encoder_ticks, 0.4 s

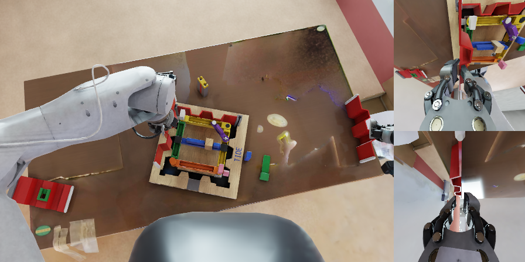R joints -22 -11 13 -76 174 9 -40, 481 -540 123, 50 6 -86, -13 99 0, 16. L joints -20 -60 20 -91 -28 44 -64, 433 121 210, 2 -2 -100, -17 -99 1, 3. Camera 190 16 1005, 28 1 -96, 4 -100 0
1795,1926,2196,1184,4027,2147,1596,16,1824,1369,2279,1013,1725,2549,1319,3

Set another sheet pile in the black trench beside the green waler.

1746,1923,2250,1185,4020,2148,1589,18,1820,1343,2317,1037,1687,2545,1346,0
